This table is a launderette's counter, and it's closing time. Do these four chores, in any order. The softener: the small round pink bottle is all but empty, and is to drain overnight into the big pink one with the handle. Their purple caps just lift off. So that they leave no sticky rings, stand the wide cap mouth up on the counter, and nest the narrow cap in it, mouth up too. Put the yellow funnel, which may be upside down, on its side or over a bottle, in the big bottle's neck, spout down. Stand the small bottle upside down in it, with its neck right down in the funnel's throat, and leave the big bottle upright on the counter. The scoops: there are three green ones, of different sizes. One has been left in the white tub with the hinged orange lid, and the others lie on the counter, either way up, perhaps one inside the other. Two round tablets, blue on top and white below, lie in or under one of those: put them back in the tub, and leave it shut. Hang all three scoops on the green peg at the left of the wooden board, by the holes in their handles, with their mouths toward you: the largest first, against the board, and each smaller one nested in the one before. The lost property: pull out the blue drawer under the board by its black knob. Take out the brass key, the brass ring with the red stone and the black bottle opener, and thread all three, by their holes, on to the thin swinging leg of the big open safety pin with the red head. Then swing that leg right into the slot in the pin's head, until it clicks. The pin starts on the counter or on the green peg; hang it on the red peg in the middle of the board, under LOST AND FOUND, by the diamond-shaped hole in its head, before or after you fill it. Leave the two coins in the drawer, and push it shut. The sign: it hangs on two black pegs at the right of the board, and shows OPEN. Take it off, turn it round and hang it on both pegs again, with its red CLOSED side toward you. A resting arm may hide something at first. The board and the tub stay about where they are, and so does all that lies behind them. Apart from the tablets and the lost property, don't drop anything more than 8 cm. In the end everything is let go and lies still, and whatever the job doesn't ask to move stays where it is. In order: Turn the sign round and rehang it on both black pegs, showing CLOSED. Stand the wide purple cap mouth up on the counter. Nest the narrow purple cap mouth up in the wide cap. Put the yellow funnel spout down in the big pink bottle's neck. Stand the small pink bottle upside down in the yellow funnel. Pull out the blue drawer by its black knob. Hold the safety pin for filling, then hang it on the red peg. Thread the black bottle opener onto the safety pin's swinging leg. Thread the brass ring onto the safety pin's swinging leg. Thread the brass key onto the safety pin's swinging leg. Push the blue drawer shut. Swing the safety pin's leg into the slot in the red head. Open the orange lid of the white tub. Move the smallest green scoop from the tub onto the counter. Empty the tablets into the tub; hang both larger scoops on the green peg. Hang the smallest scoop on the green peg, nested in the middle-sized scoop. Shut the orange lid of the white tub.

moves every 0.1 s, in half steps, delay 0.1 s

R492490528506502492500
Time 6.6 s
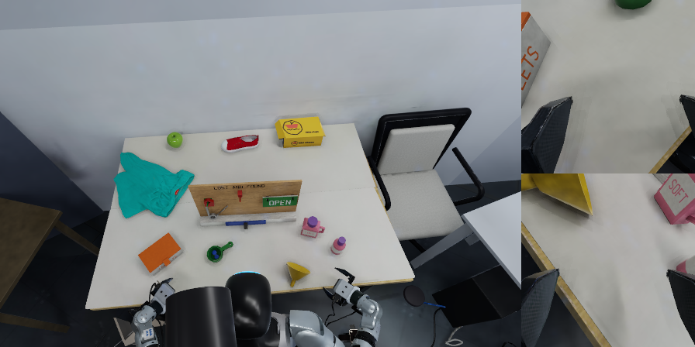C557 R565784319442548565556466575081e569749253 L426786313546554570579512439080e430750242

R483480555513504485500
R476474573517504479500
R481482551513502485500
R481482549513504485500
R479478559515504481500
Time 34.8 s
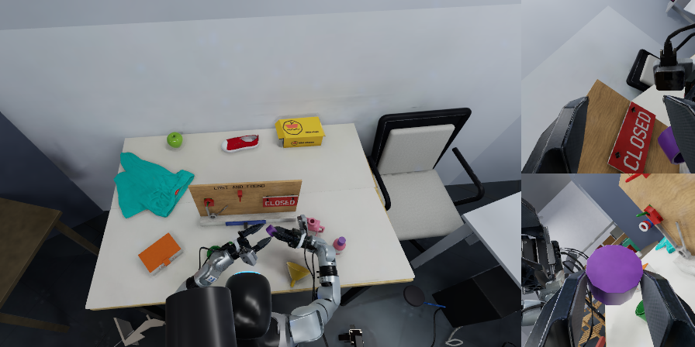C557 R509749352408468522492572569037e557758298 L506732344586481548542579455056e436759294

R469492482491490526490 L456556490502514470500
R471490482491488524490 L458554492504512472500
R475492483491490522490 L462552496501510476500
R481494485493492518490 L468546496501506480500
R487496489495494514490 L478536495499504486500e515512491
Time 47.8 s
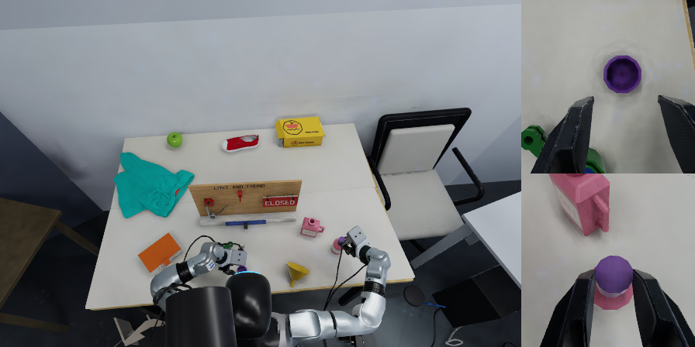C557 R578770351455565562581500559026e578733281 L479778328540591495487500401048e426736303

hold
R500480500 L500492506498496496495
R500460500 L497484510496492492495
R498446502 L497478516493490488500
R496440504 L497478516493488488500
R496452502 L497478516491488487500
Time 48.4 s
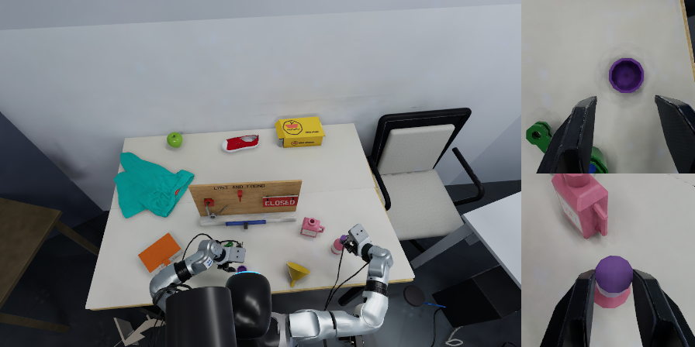C557 R578763351456566561581499559026e578730280 L479775329545589495491499400044e426736303

R496464502 L495478516491488487500
R478476503514496495490 L495478516491488487500
R460482506529492486490 L495476516493488488500
R445476511541488480490 L495476516493490488500
R439462521547486481490 L495476518493490488500
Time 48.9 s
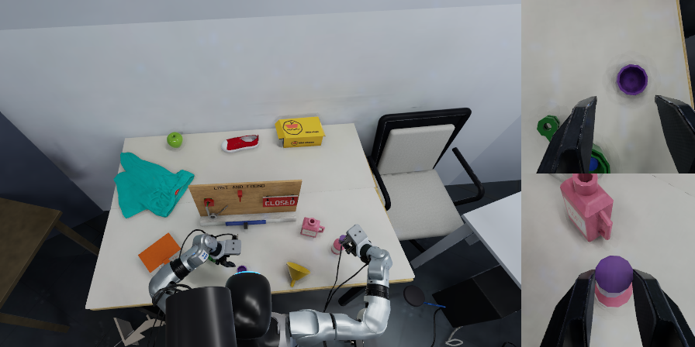C557 R574760349458563566579489561026e579729276 L478770333554584493499493400044e426735302

R443462519547486477490 L497476518493490488500
R447470515545488476490 L497476518493488488500
R447476511543488476490 L497476518493488488500
R447478509543488474490 L497474516493488488500
R447480509541488474490 L497474516493488488500
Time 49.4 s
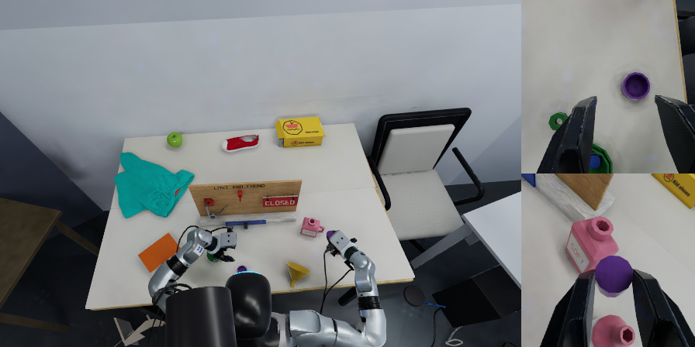C557 R562755352461547579569457559026e578734269 L477765336562578494506487401044e426734303

R448482507541488476490 L499474516491490487500
R448486505539488476490 L497476518491490487500
R446486503539488476490 L497476518491488487500
R444488503539488476490 L497476516493488488500
R444488505541488476490 L499474516493490486500
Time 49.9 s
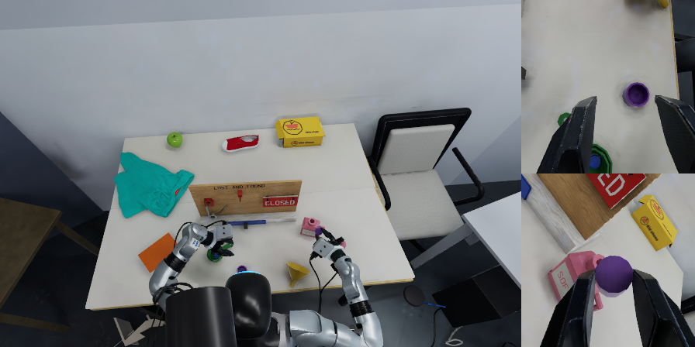C557 R551752353462529587554430547026e577739267 L477759340569572495512481403044e426733304

R444486505541488476490 L499474516493490486500
R442488503539488478490 L499474516493490486500e500482504
R442490501539488478490 L499474516491490487500e500480504
R442490499537488478490 L497478516491490487500
R442490499537488476490 L497482516489488487500
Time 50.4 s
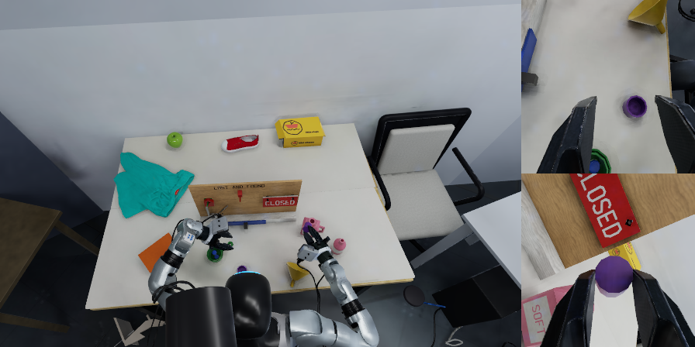C557 R540750355458510590537411527026e576743270 L476753343576565496517475405044e426730305

R440490499539488476490 L497480514491488487500
R442492501539488478490 L499476516491490487500
R442494499537488478490 L499474516493490486500
R444496499537488476490 L497474516493490486500
R444496499537488476490 L497474516491490485500
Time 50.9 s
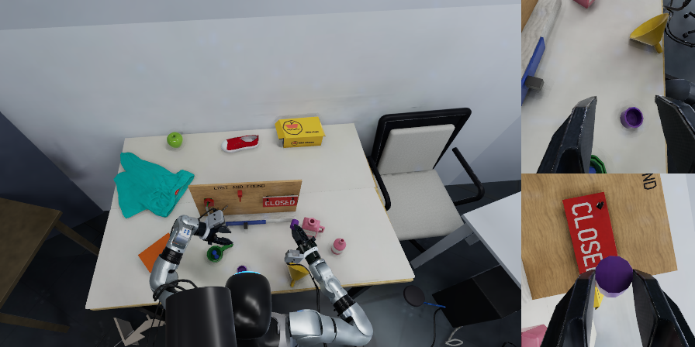C557 R528747356451492587519402502026e574748275 L475749347581558499522468408044e427729306

R444494501537488476490 L497474516491490487500
R444494499537490476490 L497474516491488487500e502482504
R444496499537490476490 L497476516491488487500e502482502
R442496499537488476490 L497478516491490487500
R442494499537488476490 L497480516491490487500
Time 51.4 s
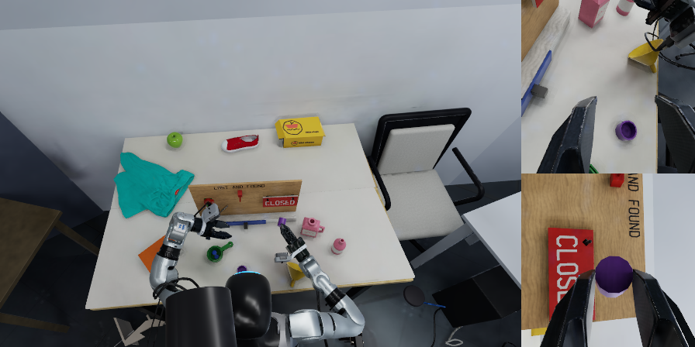C557 R516745356442478578502403474026e570752282 L475743350586551503526461412044e428726307

R440494497537488476490 L499478514491490487500
R440494497537488478490 L499476514491490485500
R440494499539488478490 L499474516491490485500
R442494499537488476490 L497474516493490486500
R440494497537488476490 L497474516493490488500
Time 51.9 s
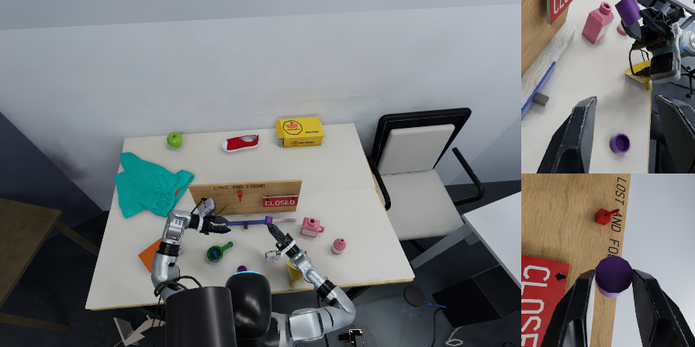C557 R505743357431469566489415448026e565755290 L474738354590543507529453416044e430725308

R440492497537488476490 L501476516493490488500
R440492497539488476490 L505478514491490487500
R458494496527490485490 L503488510492494492500
R462496496523492487490 L506490508494494494500
R462492496523490487490 L510490509496496494500
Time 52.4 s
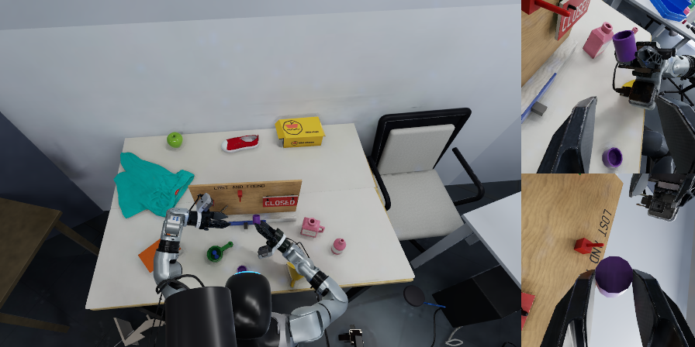C557 R496742357423466554481431430026e561755297 L474735356592537510530447420044e431723310

R458488496525490487490 L512490509496496494500
R470494494517492491490 L508492506498496494500e502488500
R474494495514494493490 L506494506498496496500e500488500
R474490495514494495490 L506496504
R472488496516494495490 L508498504496498496500
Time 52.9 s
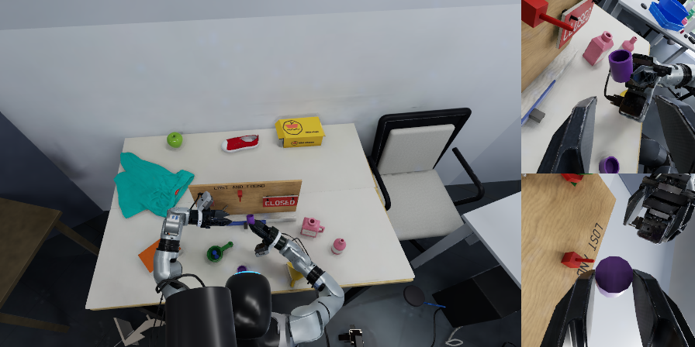C557 R491742358418467547479442421026e559755300 L476733358593534513531445422044e432722310

R472490496516494495490 L506496504
R472490496516494493490 L506496504496498496500
R474490495514492493490 L506496506496498496500
R480490495510494497490 L506496504
R484492493506494498490 L504496502
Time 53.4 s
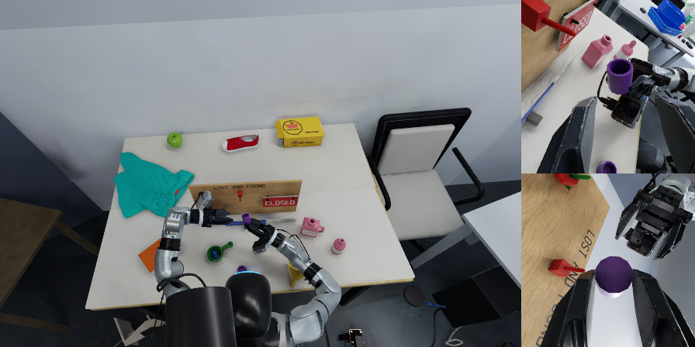C557 R488741358415467542478450416026e557754303 L477733359594533513530443423044e432722311

R486490493504496500490
R488490493
R488490493
R488490493
R490490495
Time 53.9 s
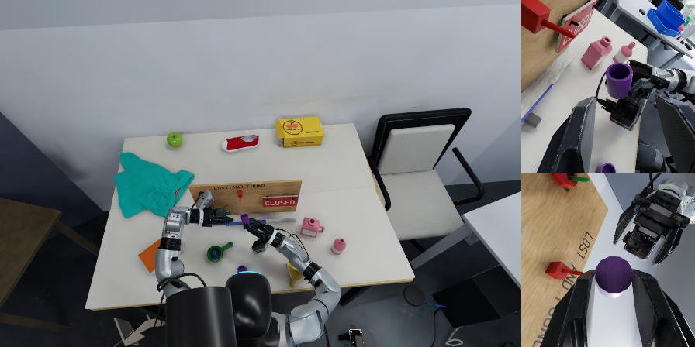C557 R487741358415467541478452415026e556754303 L477732359594532513530443424044e433722311

R494494496
R496496498
hold
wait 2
L516506503
L530512506502498500500
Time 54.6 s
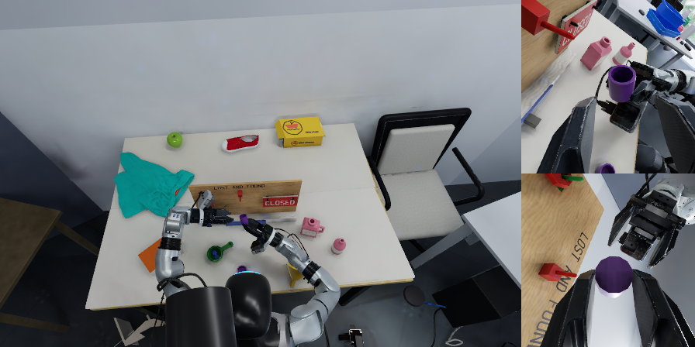C557 R486740357415467540479452415026e556754304 L477733359594532513530443424044e433722311

L536512506
L532508504
L522504501502500496500
L516504501
L516504501
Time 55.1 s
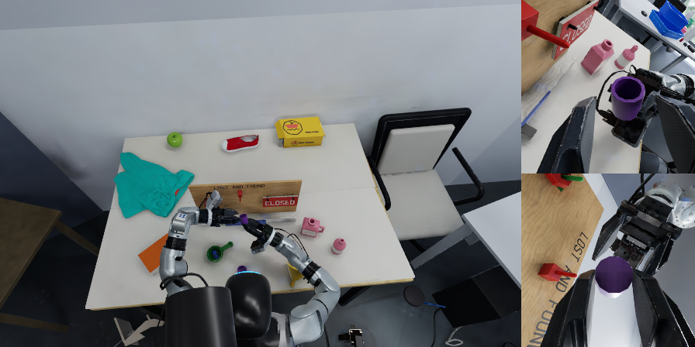C557 R486740357415467540479452415026e556754304 L484735360594531514531443424044e435725312

L518502501
L516504501
L516504501
L514504501
L508500500
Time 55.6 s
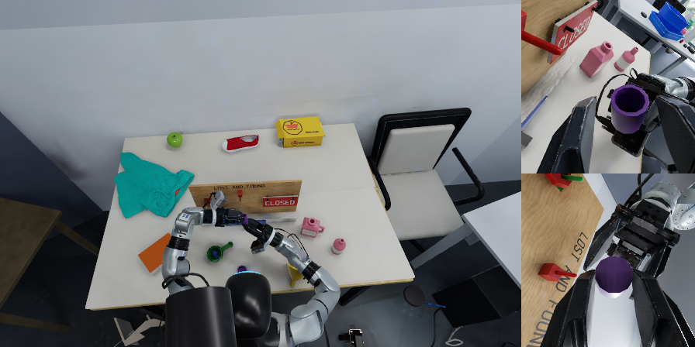C557 R486740357415467540479452415026e556754304 L487736361594531514531443424044e436726313

hold
L500500500500500500471
L500500498500500500471
L500500498500500500484
L500500500502500500489
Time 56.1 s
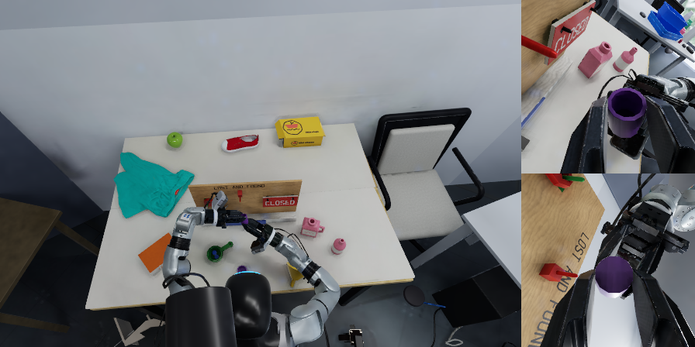C557 R486740357415467540479452415026e556754304 L488736361594531514530443423026e436726313

L500500500500500500489
L500500502500500500489
hold
hold
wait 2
R500500500500500502518
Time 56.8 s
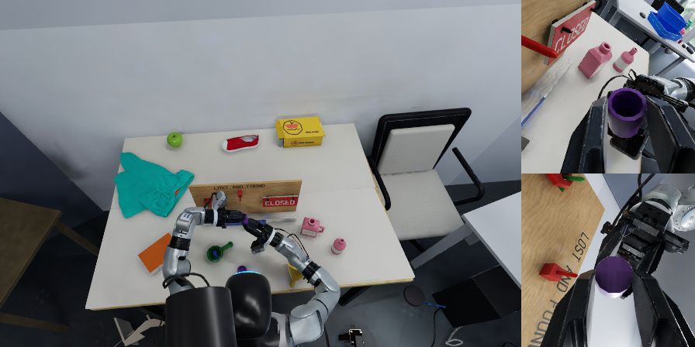C557 R486740357415467540479452415026e556754304 L488736361594531514530443424026e436726313

R500500498500498502518
R500502502500500500513
R504504504
R504504504
hold
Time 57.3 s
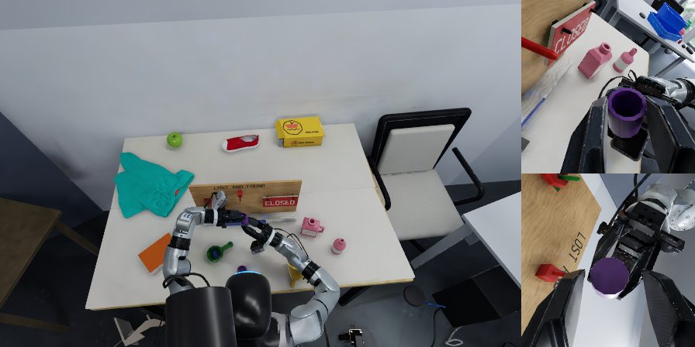C557 R486740357414466539480452414043e557754303 L488736361594530514530443423026e436727313

hold
R520508493 L488504491504500500490
R539516484 L477506485506500502490
R543514476 L482526467514500505490
R537506478 L497540452522502505490
R533504480 L507548440528504504490
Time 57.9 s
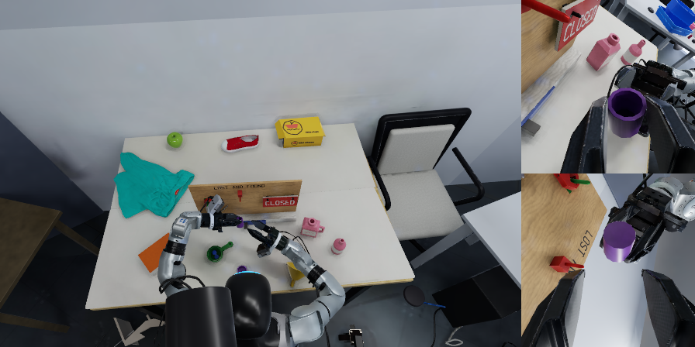C557 R492744354414468540478453415043e560754300 L483744357592535518535448422026e431731308

R523502485 L512518459524504499490
R510496493 L510516462524504501490
R502494496 L506530458526502503490
R502496498 L503548446528502506490
R502496498 L506524464524502503490
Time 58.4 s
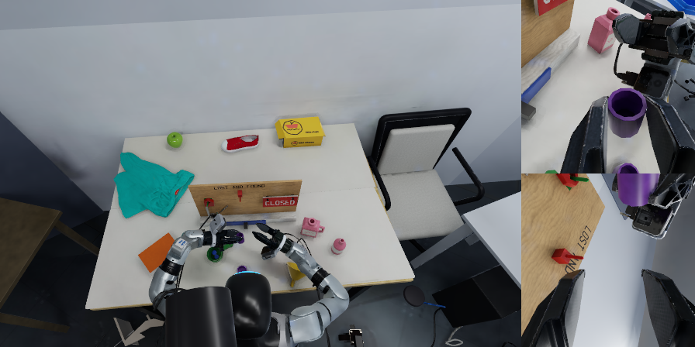C557 R495744353414467540479453415043e562754297 L485754346591535521535463414026e424740297

L504524468526500503490
L500540462526498505490
L499556450528500508490
L502528468524500505490
L500530468526500507490
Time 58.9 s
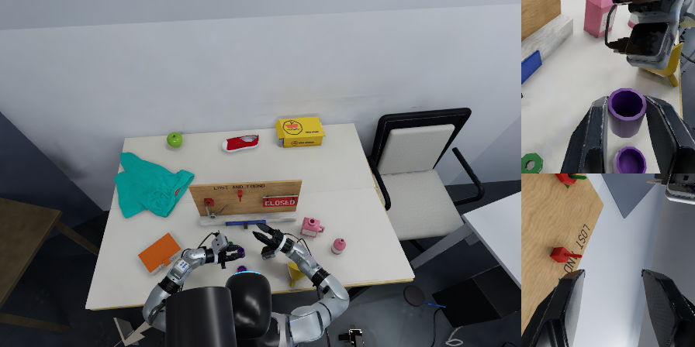C557 R495744353415466540479452415043e562754297 L485764337590535527536479409026e420746285

L498538464524500507490
L498544458524500507490
L502536464522502505490
L503522474514502505490
L503522484508502502490
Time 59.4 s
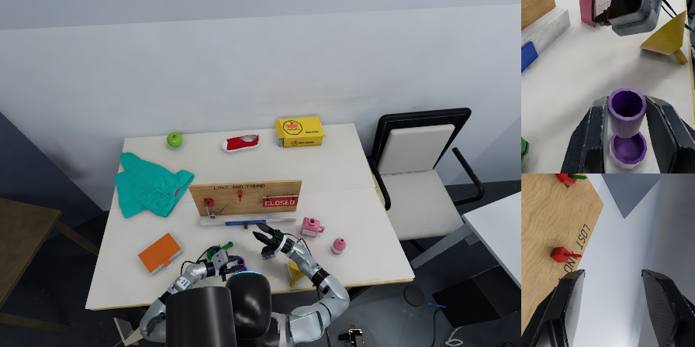C557 R495744353415466540479452415043e562754297 L485772331588535533537494407026e420749277

L503524486e507516482
L499530486502500502490
L497528488
L496522492
L499522488
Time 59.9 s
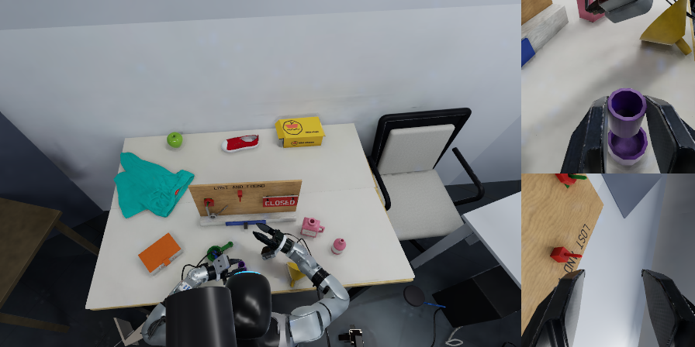C557 R495744353415466540479452415043e562754297 L485775330588534534537498407026e421752274

L499524486500500500490
L499524486
L499518490
L501512490
L501508490
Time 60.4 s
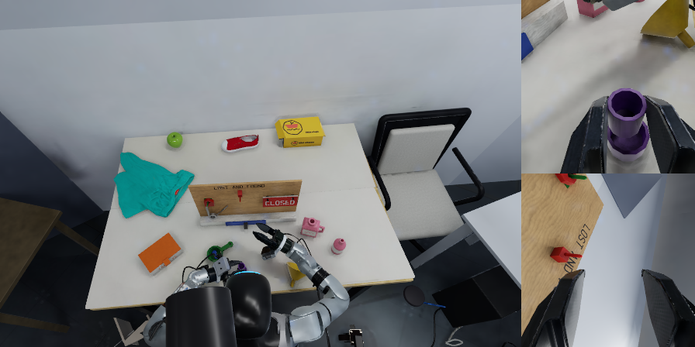C557 R495744353415466540479452415043e562754297 L485778329587534535537499407026e421753273

L501508490
L501506490
L501506490
L500504492
L500502494
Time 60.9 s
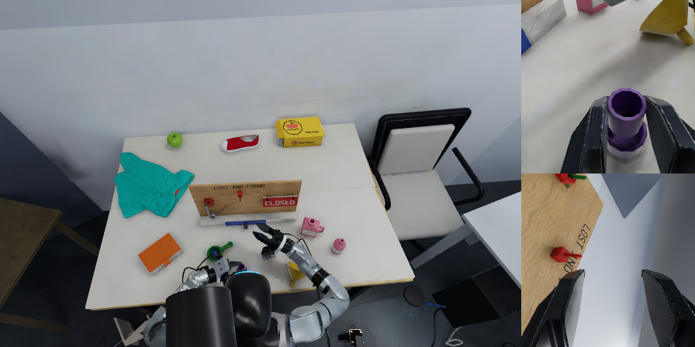C557 R495744353415466540479452415043e562754297 L485779328587534534537498407026e422753273

hold
hold
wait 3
L498502502502500502490
L498508502
L500514502
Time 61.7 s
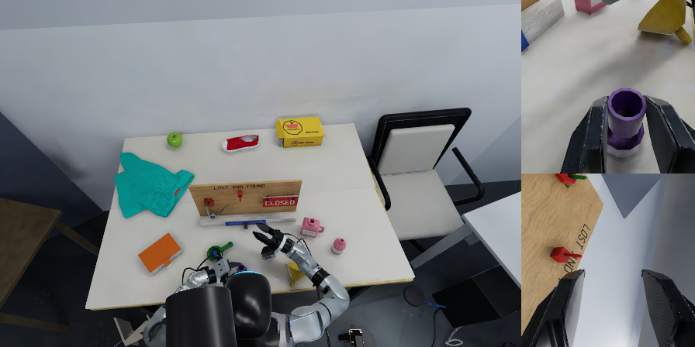C557 R495744353415466540479452415043e562754297 L485779328587535534536499407026e422753273

L498522502
L498524502
L498520502
L500520500
L500520500
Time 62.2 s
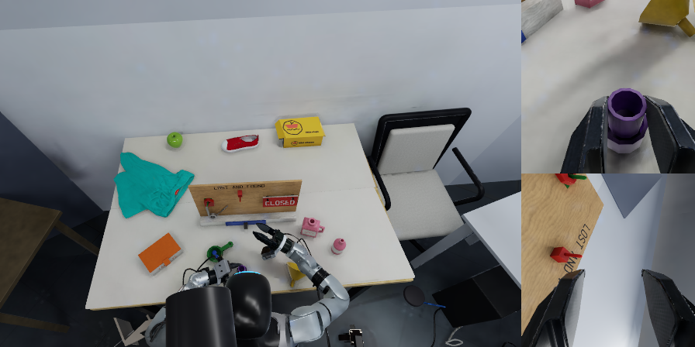C557 R495744353415466540479452415043e562754297 L485783328587535534537500407026e423755272

L500520502
L498520502
L498514502
L500506502
hold
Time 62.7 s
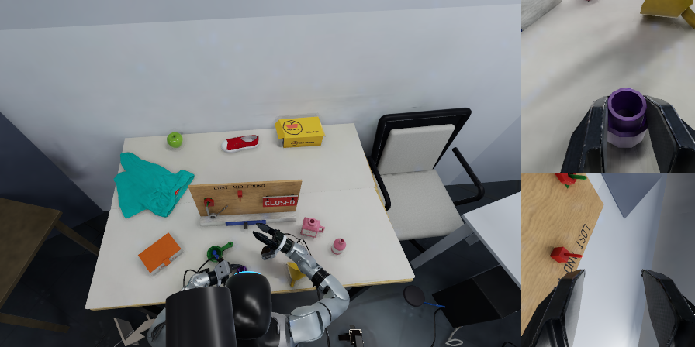C557 R495744353415466540479452415043e563753297 L485786328587535534537499407026e424756272

hold
hold
R530496502492502508500 L500502500500500498514
R560490503481504515500 L500502500500500500512
R562486503481502519500 L500500502500500500508
R564480501481502523500 L486490495
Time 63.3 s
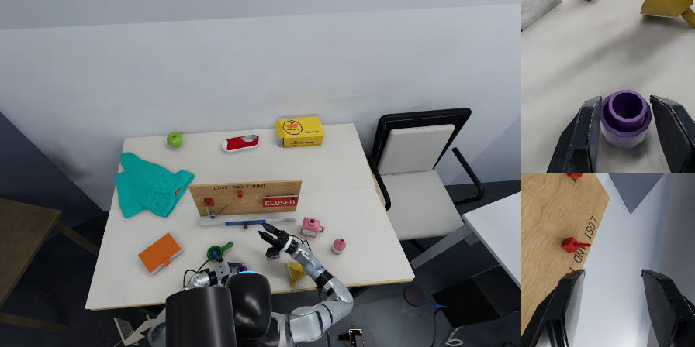C557 R503744353417465544481444419043e566752294 L485786328587535534537499407037e423756272

R570482504479502523500 L473480488
R566484504481504519500 L471474488
R566480506481504521500 L472464490
R572480504479504523500 L468462490
R566484506481502521500 L470466490
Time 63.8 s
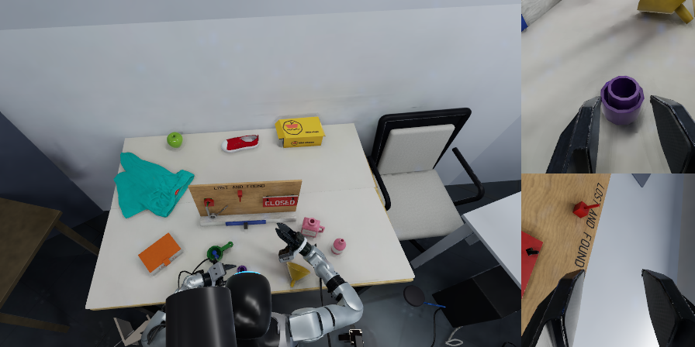C557 R518741354424461552488430430043e571747288 L478783325587537534536499407037e421752271

R568484506481504521500 L512468499498508504500
R578486508479506523500 L550470503493516512500
R572488506479506519500 L556480499489516515500
R574486508479504521500 L557492491483516517487
R580484508479504523500 L562490493481518519487
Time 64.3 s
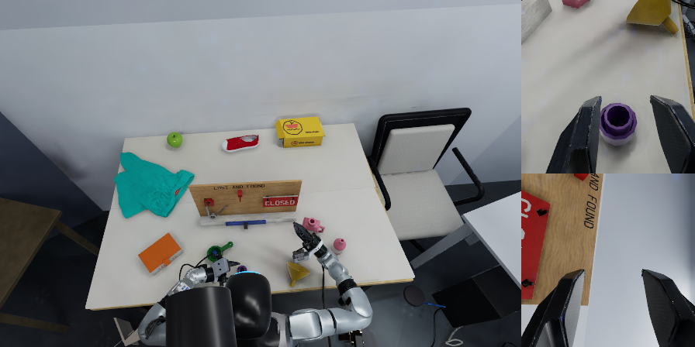C557 R532738354431459560498419442043e575741284 L485777326586544524527500404031e420749278

R574488508481506519500 L556490493483518517493
R576488508479506521500 L555496489481518521500
R582486506477506521500e507482488 L559496491481520523500
R576486506481506519500e505486490 L552494493485518519500
R578486506481508519500 L550498495483516521500
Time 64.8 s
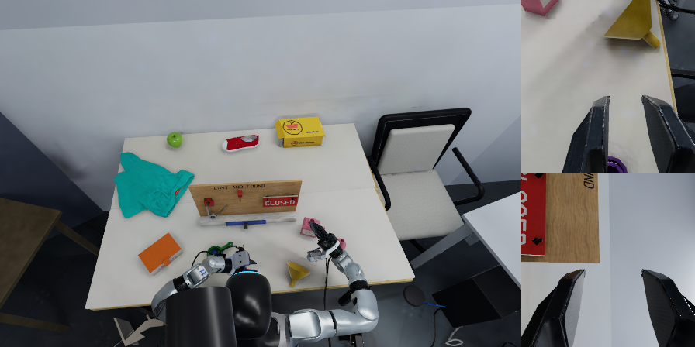C557 R548736355439459568510411456043e577736282 L500772325582557505510495401025e428748296

R582486506479508521500 L554494499483516523500
R576488506479508519500 L550492501485516521500
R578488504479506519500 L546496502483514523500
R584488507477506521500 L554492503483516523500
R578490504479506519500 L550488503487514521500
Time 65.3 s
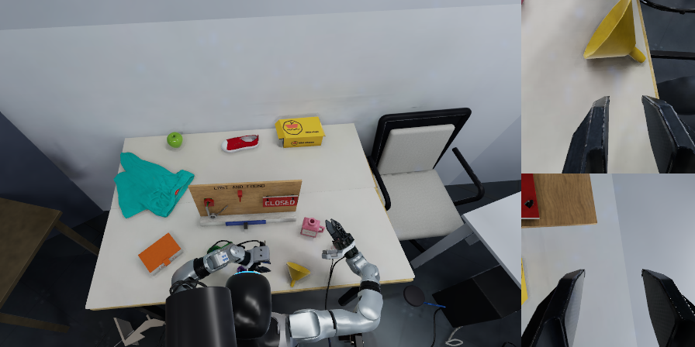C557 R563733356447462575522408469043e577733283 L514769325571569488496487401025e443742311

R550498501485506511500 L548490507487514521500
R524506499492504504500 L550488507487514519500
R512504501 L552486509489514519500
R512502501 L527494515493506512500
R510502501 L521500513496502508500
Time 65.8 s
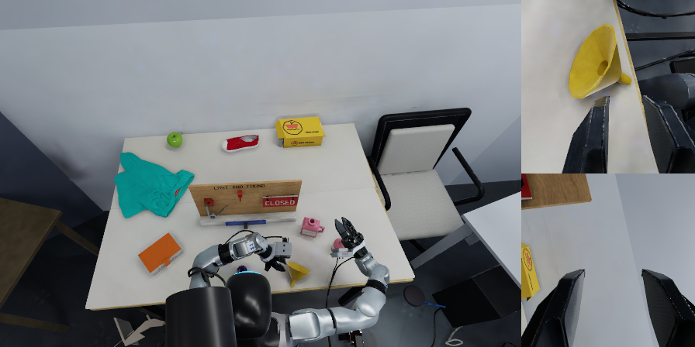C557 R568732356449464578527407474043e577733285 L524766325558577473486477404025e460733319

R508502500 L524502507496502506500
R506502500 L530498504498504506500
R506500500 L524498509500504506500
R504500500 L520498509
L518498509500502504500
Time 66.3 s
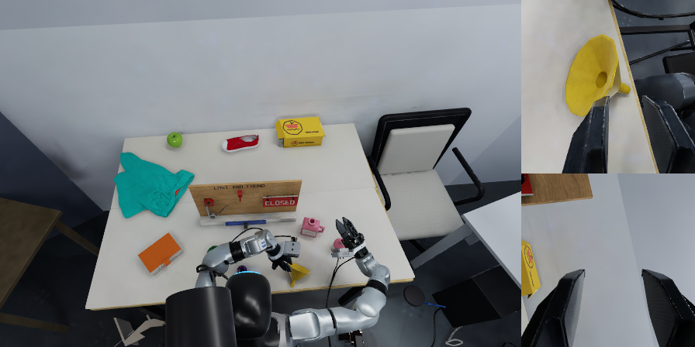C557 R569733356450464579526407474043e577733285 L529768324554578468484473405025e467730319

L518496507
L518496509502502502500
L514496507502502502500
L510496509
L504494508
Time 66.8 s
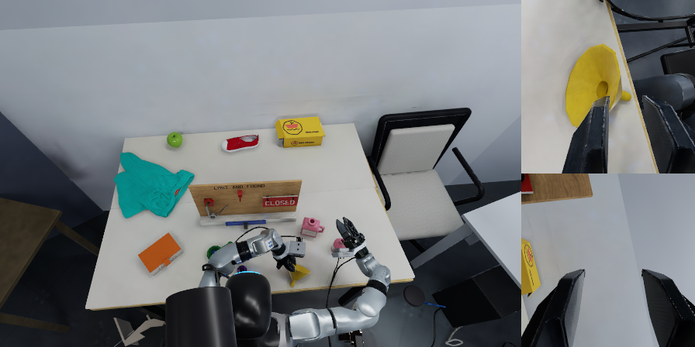C557 R569733356450464579526407474043e577733285 L532768324551579466482471406025e472729318

L502494508
L502494506
L502492506
L502494506
L502496504
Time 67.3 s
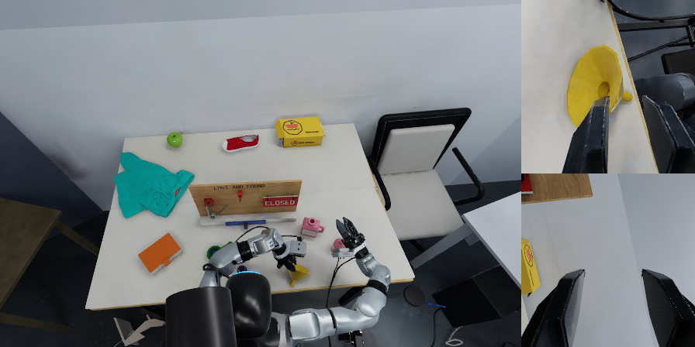C557 R569733356450464579526407474043e577733285 L533768325551579467482472406025e472728318

L502498504
hold
hold
hold
hold
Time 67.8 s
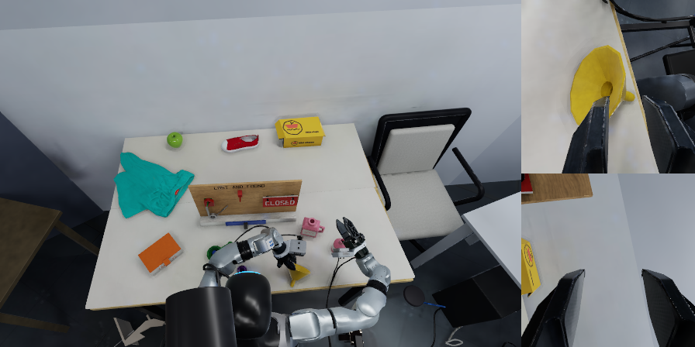C557 R569733356450464579526407474043e577733285 L533768325551579467482473405025e473728318

L510516493
L517528489498502502500
L519536489
L512534495
L506528496
L506522496
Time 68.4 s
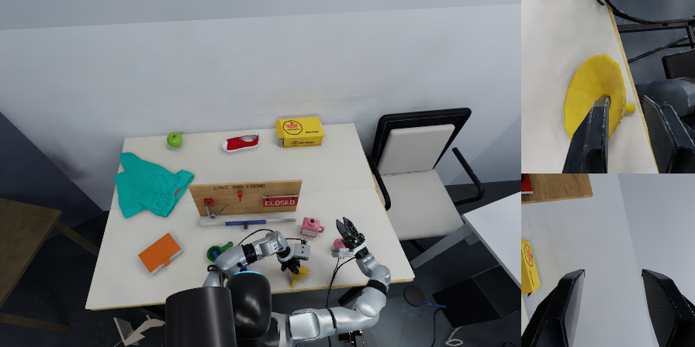C557 R569733356450464579526407474043e577733285 L537773323551579466481472406025e476731317

L506520496
L506520496
L504520496
L504520494
L504518494
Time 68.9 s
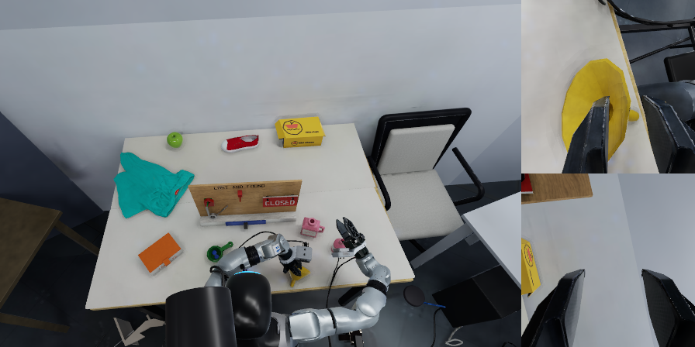C557 R569733356450464579526407474043e577733285 L538776322551579466481472406025e478732316

L502514498
L500510500
L498508498500500502475
L496506498500502502476
L496506498500502502489
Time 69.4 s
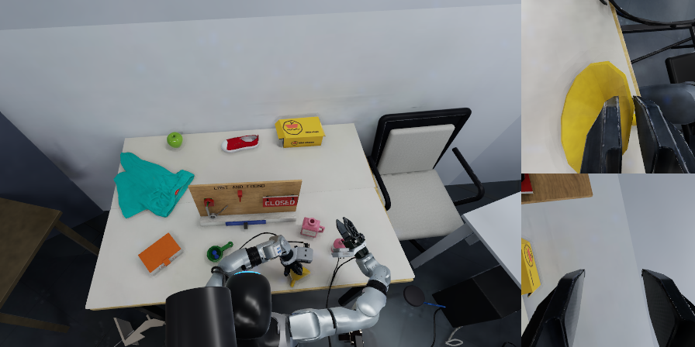C557 R569733356450464579526407474043e577733285 L539777322551579466481472406007e479733315

L496506498500500502494
L496506500500500502494
L496506498500500502494
L496506498
L496506500
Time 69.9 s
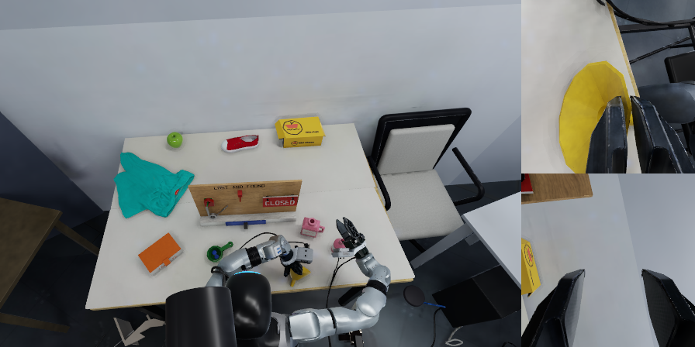C557 R569733356450464579526407474043e577733285 L539777321551579466480472406007e479733315

L498506500
L498506500
L496506500
L496506500
L498506498
